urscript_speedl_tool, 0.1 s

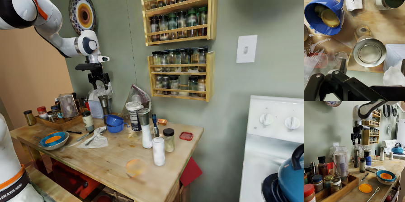R -343 225 977, 2 100 2, -90 1 43, 87. Camera 467, -3 32 95, 100 9 0

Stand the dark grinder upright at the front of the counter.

speedl(in_tool([0.006, 0.004, 0.046, 0.01, 0.02, 0.00]), a=5)
rq_move(1)
